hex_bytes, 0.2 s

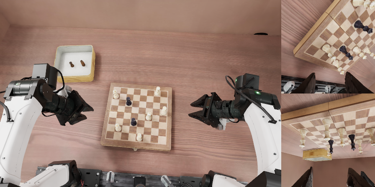R 186 648 239, -66 71 24, -38 -4 -92, 36. L -189 638 225, 47 88 10, 67 -43 61, 36. Camera 809, 0 90 43, 100 0 0

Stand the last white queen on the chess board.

7FB7FE7F97F0806800A1E800800800800800800A14
